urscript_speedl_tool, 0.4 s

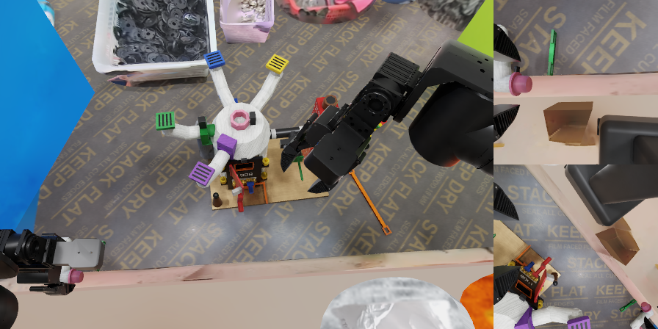R 97 600 258, -34 93 -13, -77 -20 61, 51. L -367 800 125, -1 100 0, 1 0 -100, 49. Camera 873, 0 91 42, 100 0 0

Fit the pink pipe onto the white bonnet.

speedl(in_tool([-0.010, -0.016, -0.007, 0.09, -0.01, -0.29]), a=5) # right
rq_move(116) # right
speedl(in_tool([-0.003, -0.001, 0.001, 0.01, -0.02, 0.01]), a=5) # left
rq_move(118) # left
